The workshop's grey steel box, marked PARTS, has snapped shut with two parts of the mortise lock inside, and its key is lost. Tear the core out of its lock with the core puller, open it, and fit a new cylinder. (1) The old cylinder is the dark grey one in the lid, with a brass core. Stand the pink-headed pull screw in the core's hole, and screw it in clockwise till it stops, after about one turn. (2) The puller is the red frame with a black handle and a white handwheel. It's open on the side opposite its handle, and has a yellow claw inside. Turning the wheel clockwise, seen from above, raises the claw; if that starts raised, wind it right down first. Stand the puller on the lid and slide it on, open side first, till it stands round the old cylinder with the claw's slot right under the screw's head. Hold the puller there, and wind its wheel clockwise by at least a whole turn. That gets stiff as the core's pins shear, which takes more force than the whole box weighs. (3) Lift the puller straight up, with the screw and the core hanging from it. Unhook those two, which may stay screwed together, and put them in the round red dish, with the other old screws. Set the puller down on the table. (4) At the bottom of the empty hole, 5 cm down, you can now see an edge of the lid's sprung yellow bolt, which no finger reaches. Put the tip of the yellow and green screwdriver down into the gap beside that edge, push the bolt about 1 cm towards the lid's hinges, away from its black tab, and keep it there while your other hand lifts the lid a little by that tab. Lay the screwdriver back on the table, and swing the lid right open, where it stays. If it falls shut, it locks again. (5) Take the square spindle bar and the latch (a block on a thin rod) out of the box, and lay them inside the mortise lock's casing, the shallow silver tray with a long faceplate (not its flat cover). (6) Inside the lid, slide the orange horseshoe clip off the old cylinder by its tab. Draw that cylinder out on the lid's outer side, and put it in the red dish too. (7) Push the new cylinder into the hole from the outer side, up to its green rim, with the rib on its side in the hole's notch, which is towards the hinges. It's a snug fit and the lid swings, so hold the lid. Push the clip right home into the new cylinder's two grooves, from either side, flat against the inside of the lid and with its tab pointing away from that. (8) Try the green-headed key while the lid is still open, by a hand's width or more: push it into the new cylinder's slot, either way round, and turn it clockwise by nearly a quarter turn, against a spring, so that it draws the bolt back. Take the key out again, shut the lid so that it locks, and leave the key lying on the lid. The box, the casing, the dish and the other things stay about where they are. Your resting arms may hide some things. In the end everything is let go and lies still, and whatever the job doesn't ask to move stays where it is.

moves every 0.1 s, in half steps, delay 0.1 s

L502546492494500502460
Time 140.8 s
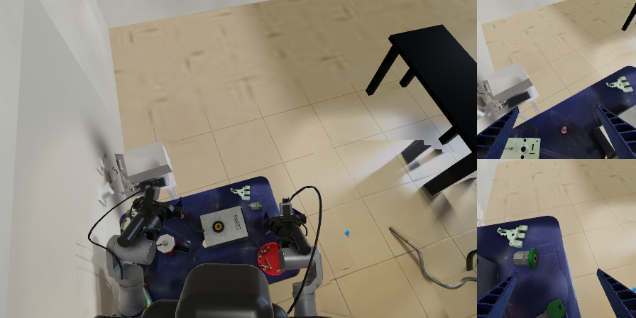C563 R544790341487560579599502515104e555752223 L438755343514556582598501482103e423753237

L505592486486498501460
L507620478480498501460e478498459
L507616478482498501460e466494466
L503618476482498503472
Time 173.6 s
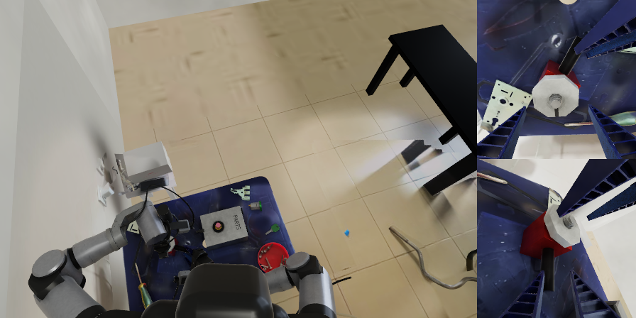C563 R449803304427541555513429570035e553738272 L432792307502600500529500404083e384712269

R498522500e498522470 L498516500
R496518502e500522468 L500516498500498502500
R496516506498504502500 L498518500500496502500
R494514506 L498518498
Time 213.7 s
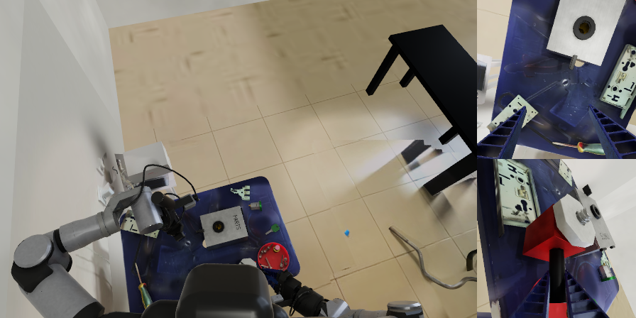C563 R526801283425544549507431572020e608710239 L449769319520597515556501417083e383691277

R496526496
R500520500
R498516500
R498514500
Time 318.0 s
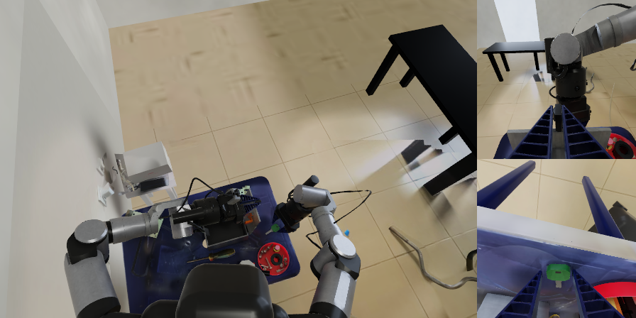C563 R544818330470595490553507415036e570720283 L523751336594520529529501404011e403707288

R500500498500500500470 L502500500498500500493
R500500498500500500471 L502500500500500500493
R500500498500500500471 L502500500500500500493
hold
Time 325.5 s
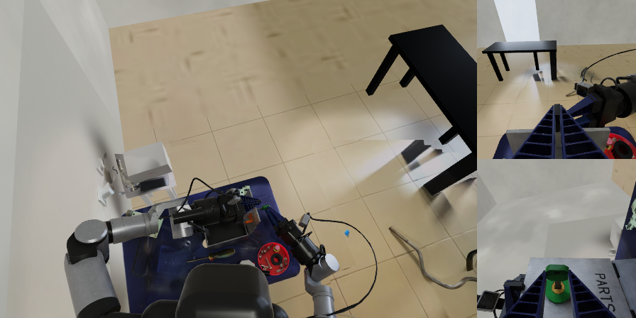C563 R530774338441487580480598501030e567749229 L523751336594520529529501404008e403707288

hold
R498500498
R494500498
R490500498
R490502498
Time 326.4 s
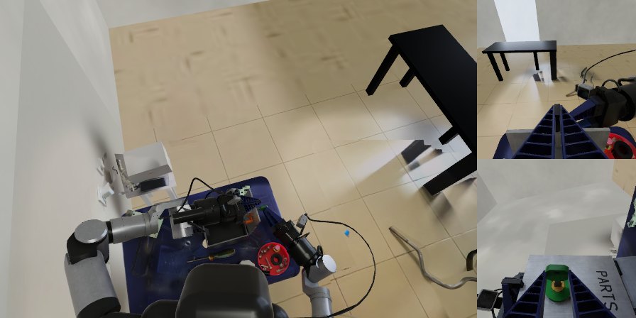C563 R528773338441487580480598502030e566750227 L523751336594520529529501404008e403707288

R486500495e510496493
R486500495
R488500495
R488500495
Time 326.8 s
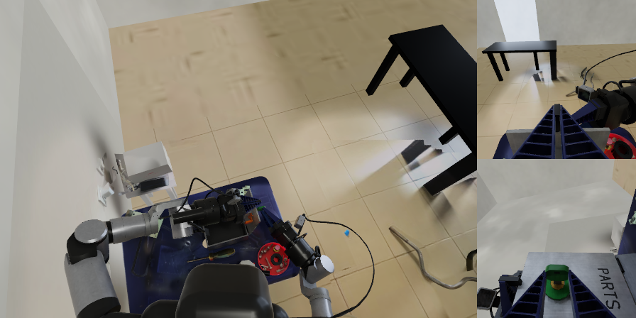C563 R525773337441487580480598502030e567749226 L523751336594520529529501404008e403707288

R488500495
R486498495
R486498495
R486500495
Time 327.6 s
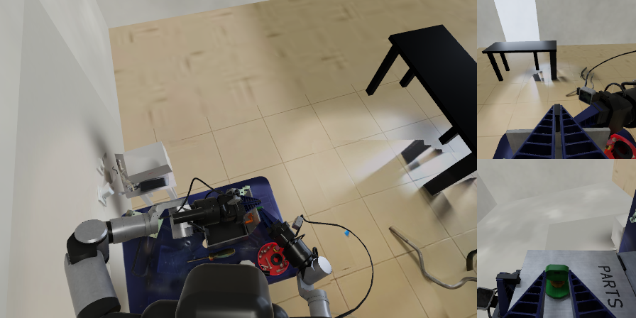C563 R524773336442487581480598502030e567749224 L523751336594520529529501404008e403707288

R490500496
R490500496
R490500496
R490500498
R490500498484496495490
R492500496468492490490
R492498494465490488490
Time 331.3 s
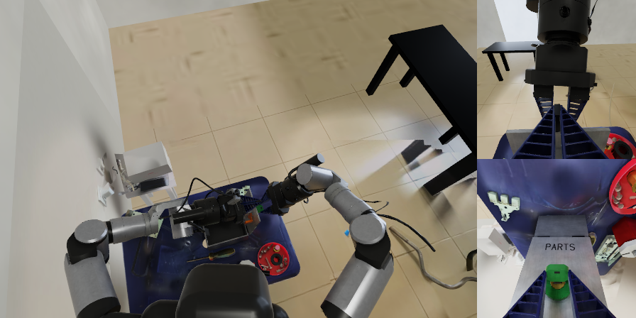C563 R524773337449586498523511403029e585684286 L523751336594520529529501404008e403707288

R492498494535504512490
R492498494535506512490
R494498494535506512490
R494498494535504512490
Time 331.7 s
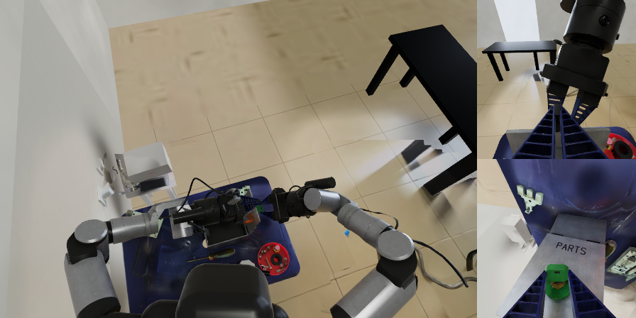C563 R524773337443579523517539409029e597683276 L523751336594520529529501404008e403707288

R492498494535504512490
R494500494535506514490
R494500494535506514490
R494500494535508514490
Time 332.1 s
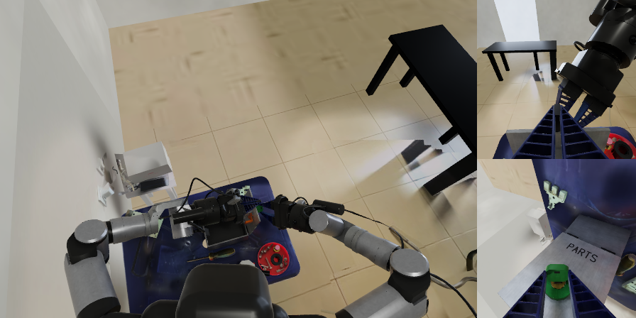C563 R524773337439565545510563423029e604690265 L523751336594520529529501404008e403707288

R494500494533508514490
R494500494533508514490
R494500494535506514490
R494500492535506516490
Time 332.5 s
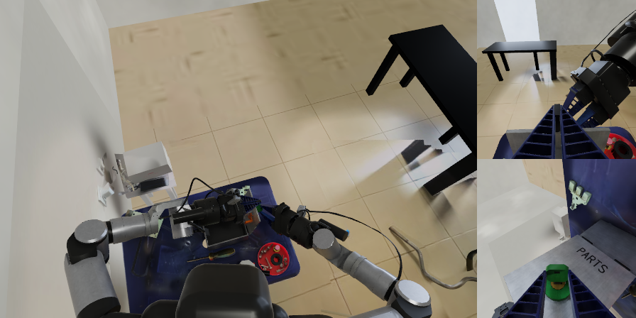C563 R524773337437545563502582443029e605710248 L523751336594520529529501404008e403707288

R494500492533506516490
R494500492533506516490
R494500492535506514490
R494500494535506514490
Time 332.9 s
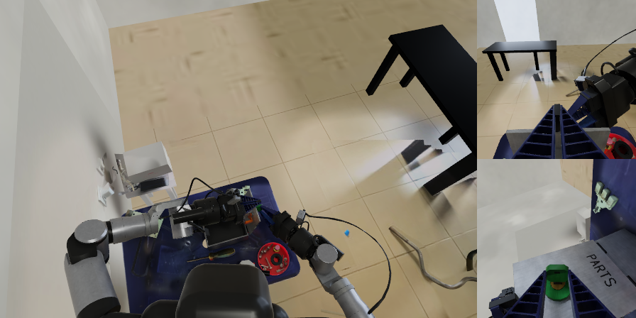C563 R524773337438521576493594468029e591735228 L523751336594520529529501404008e403707288

R494500494533504514490
R494502494533504514490
R492502494535504514490e405540515
R502504498520502509490e449522519
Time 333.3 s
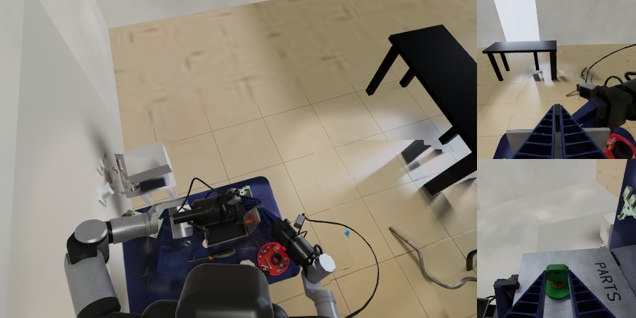C563 R524773337441495581484599494029e572747222 L523751336594520529529501404008e403707288

R512504503504500504490
R520504505
R526506507
R526506505
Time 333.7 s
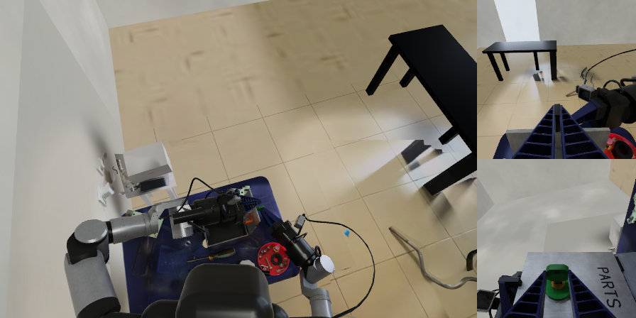C563 R526773337441489580481598500029e567749225 L523751336594520529529501404008e403707288

R522506505
R518506505
R512504503
R512502503
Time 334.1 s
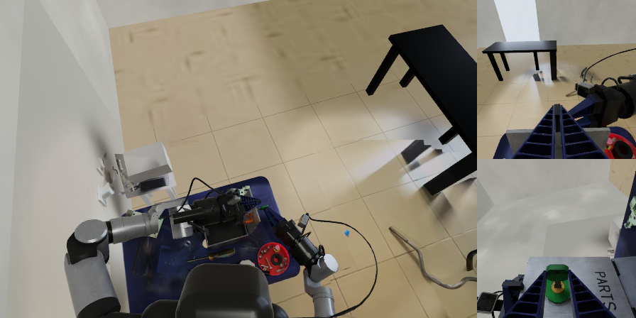C563 R529774338441489580481598499029e568749227 L523751336594520529529501404008e403707288

R514502503
R518504505
R514504505e515494513
R510502504e514496509
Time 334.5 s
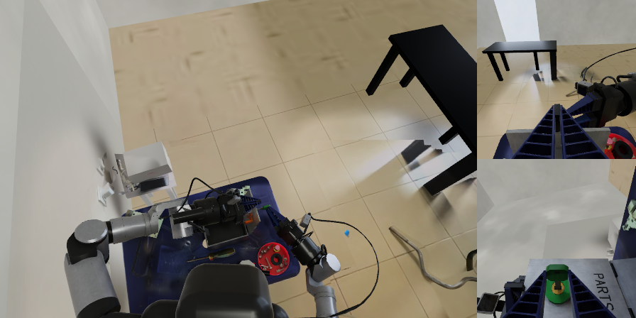C563 R532774339441489580481598500029e569749228 L523751336594520529529501404008e403707288

R500504500
hold
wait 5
L500498500496500510514
L500498500493500520507
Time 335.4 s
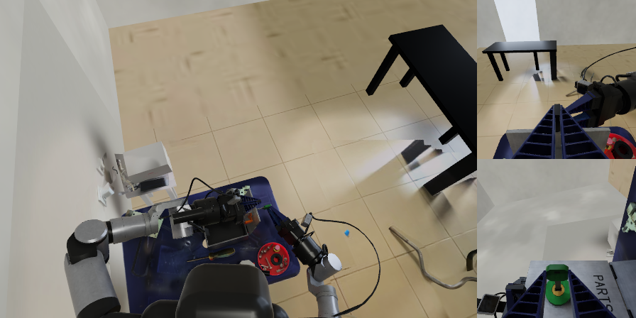C563 R532774339441489580481598499029e571748229 L523751336593521529530500404009e403705289

L500494498495502524500
L502494498495502524500
L502494500495502526500
L500494500495502526500
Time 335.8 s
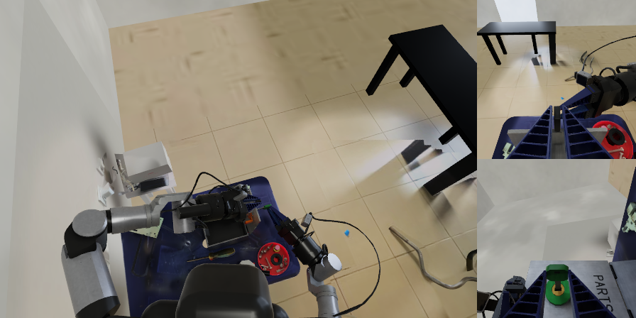C563 R532774339441489580481598499029e571748229 L523750336589538527529499404015e406694293

L500496500497502516500
hold
L498504500
hold
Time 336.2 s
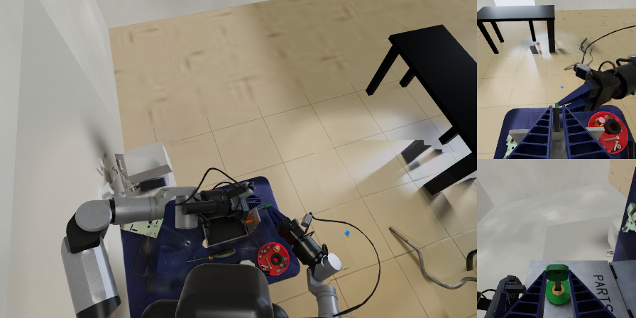C563 R532774339441489580481598499029e571748229 L523750335585546525528500404015e411683296

hold
L500500500500500498485
L500500500500500498485
L500500500500500500493
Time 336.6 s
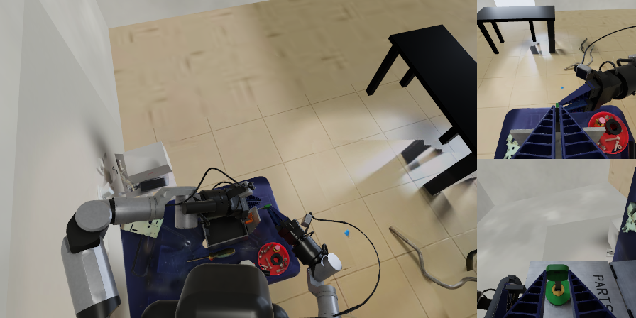C563 R532774339441489580481598499029e571748229 L523750336585546525528500404008e411683296

L500500500500500500493
L500500500500500500493
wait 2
L476498493
L455494488
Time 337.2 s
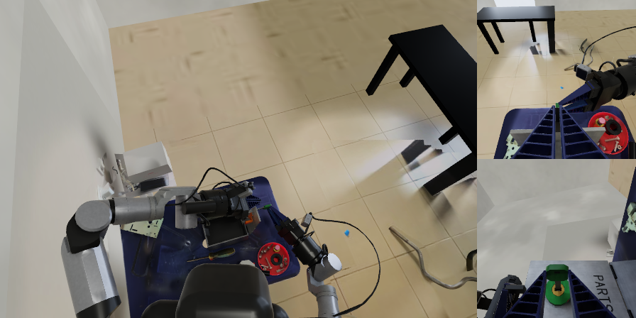C563 R532774339441489580481598499029e571748229 L523749336585546525528500404008e410682295

L445498483
L445502483
R498506494488492493490 L443508483
R499510490477484485490 L443512483
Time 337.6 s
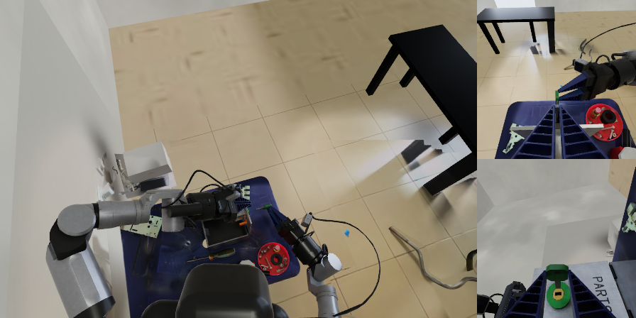C563 R532775339441491580482598497029e572747229 L513748333586545525528500404008e402680292

R501506486475482481490 L443518483
R495506484475482481490 L441522483500500504493
R495508484475482481490 L441528483
R495506484475480483490 L441532483498498506493
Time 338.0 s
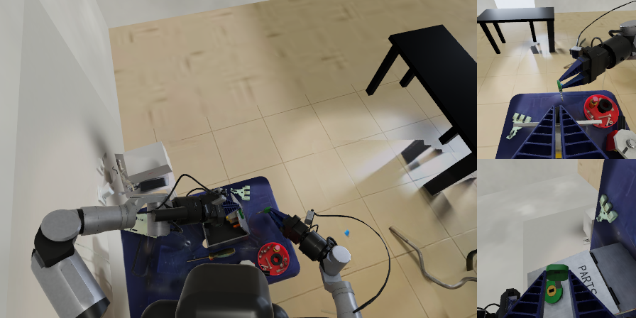C563 R533777336432515572496597476029e586739229 L503749330586544525528501404008e395677287

R495504486475480483490 L441538483498498506493
R497506486475480481490 L441542483498498506493
R495506486473482481490 L441548483496498506493
R495508488473482481490 L441552483496498506493
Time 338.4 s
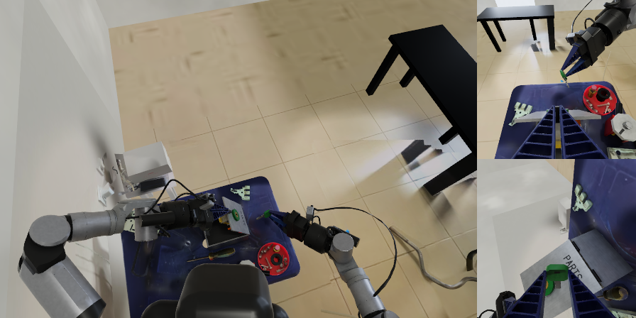C563 R533779334427537557512590458029e598727237 L493752327586544525528501404008e390676283

R487506487475484481490 L441556483496498506493e473526477
R485506489473486481490 L443560483496498506493e471532477
R500500500500500500490 L500500500500500500493
R500500500500500500490 L500500500500500500493
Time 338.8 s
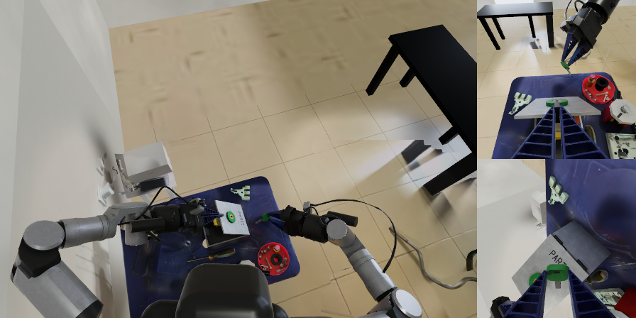C563 R531780332427553543526580446029e603717247 L485758324586545525527501404008e386678280

R504514490488502497490 L526478507
R496494504 L522478505
R496500498 L508488500
L506490500
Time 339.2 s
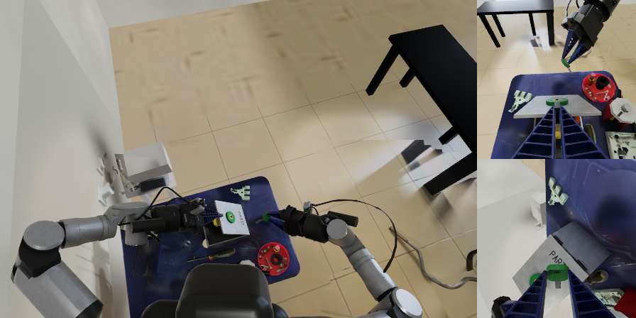C563 R532781332428555543527578444029e604716248 L486758325585546525527501404008e386678280

L506490500
L506490500
R482502497488504493490 L490502496
R468502496477510487490 L474512491502502496493
R456498496475510485490 L465526488
R456500494475510485490 L462534490500500498493
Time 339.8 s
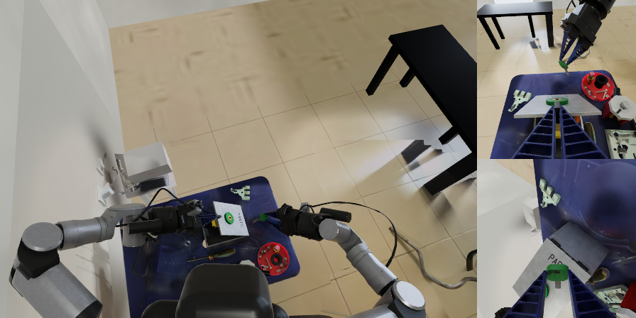C563 R528782332434564540527569433029e604710253 L484759324586544524526502404008e385680278

R458500496473510485490 L462540490e479536477
R458500496473510485490 L462546490500498500493e477542477
R458500498475510483490 L464548492
R456500496473510485490 L466550492498498500493
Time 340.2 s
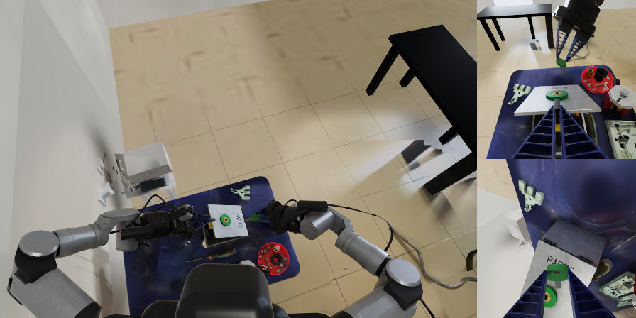C563 R520782331446578531526550418029e601703265 L477765322587542524526502403008e381686275

R458498498473510485490 L470552493500498500493
R462502500473510485490 L472552493
R462502500475512485490 L476552493500500498493
R464502500473512485490 L480550493e499544490
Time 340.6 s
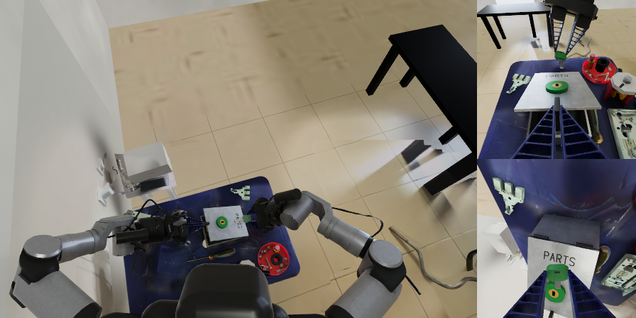C563 R512783330457589517523529407029e592702277 L472774321588541525527502404008e380692273

R464502502473512485490 L482552493e501546488
R468502504477512485490 L486546495500498498493
R480502503486506491490 L492530498
R490506501492504496490 L496526498
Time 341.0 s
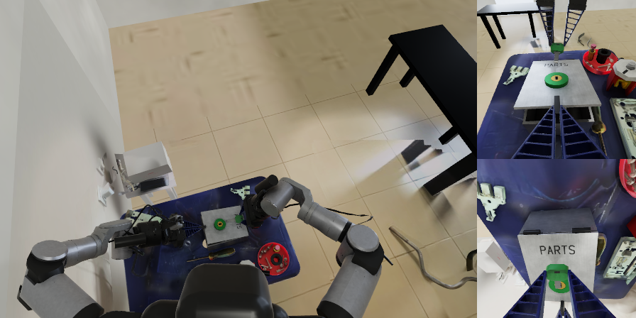C563 R505783330467594504518510402029e581702286 L468783319588540525527502404008e381699271

R496512500492504496490 L496526498
R492510500494502496490 L498526498
R494508502496502498490 L500520500500500498493
R498506502 L502512500
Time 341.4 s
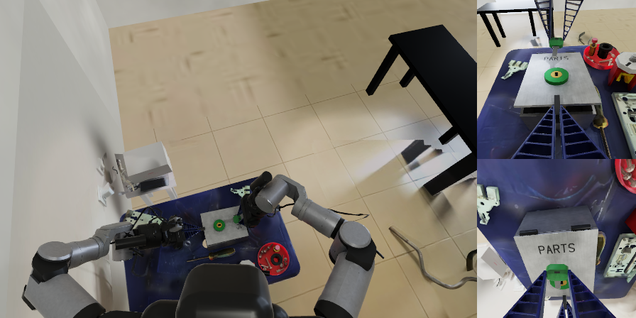C563 R503785330470595500516505401029e577703288 L467788319588540526527502404008e382703271

R500508500 L502504500
R500512498
R500514498
R502516500
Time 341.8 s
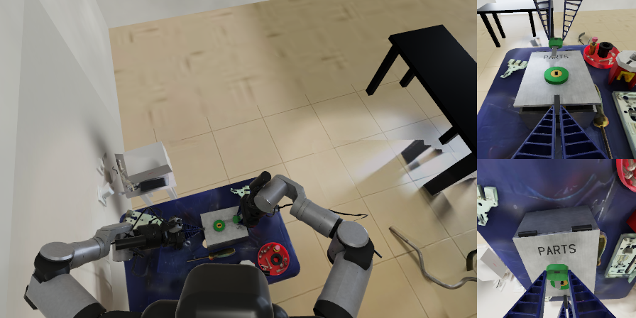C563 R503787330470595500515504401029e576704289 L467789319588539526527502404008e382704271

R500516500
R500512500
R500506500
hold
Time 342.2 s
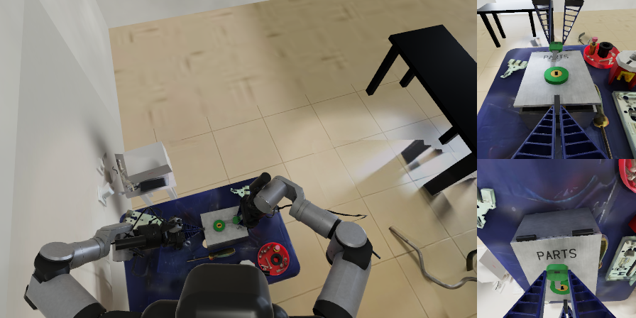C563 R503789330470595500515504401029e575705289 L467789319588539526527502404008e382704271

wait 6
L502504500500500498493
L502508500500500494493
L502508500502500494493
L502508500502500494493
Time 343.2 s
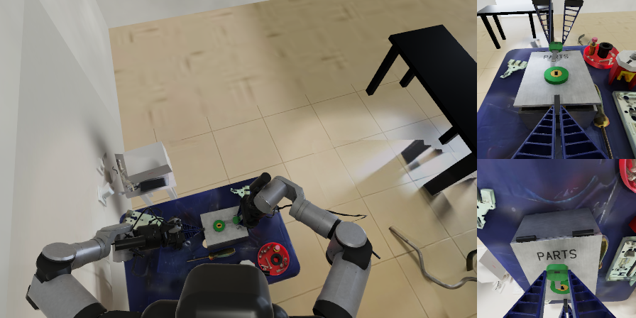C563 R503789330470595499515504401029e575705289 L466790319589537526527502404008e383706271

L502508500500500494493
L502508500500500494493
L502508500502500494493
L502508500502500494493
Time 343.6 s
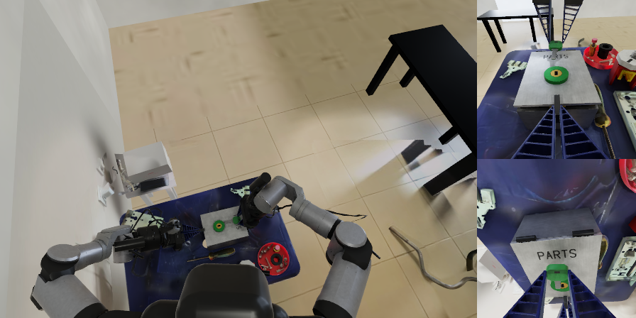C563 R503789330470595500515504401029e575705289 L466792319590534526527502404008e384709271

L502508500502500494493
L502508500500500494493
L502508500500500492493
L502508500502500492493
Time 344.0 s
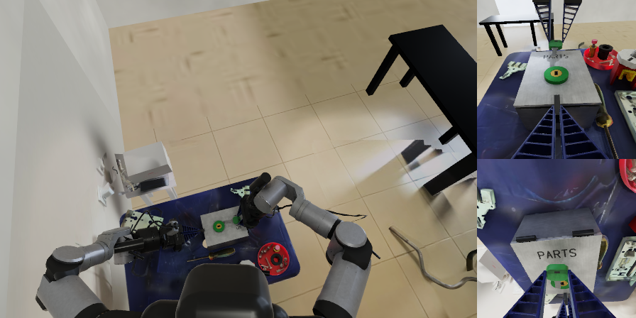C563 R503789330470595499515504401029e575705289 L466793319592530526527502404008e385713270

L504508500502500494493
L504508502502500494493
L502506500
L500500500
